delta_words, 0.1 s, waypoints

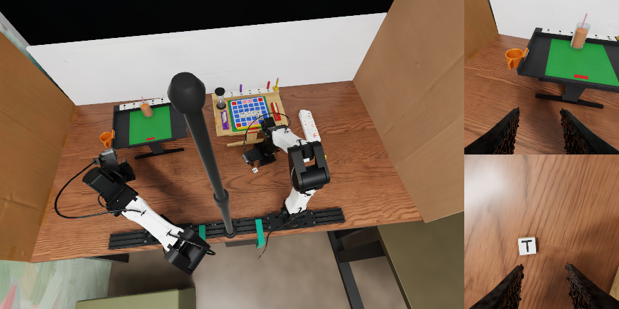R 93 953 480, -35 94 -1, -41 -14 90, 40. L -438 762 386, -31 42 85, 94 0 34, 36. Camera 1011, -2 88 48, 100 2 0

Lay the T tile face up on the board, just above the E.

R left 6 down 3 near 2 ccw 4 tipleft 2 open 1 L left 1 tipaway 0 open 1
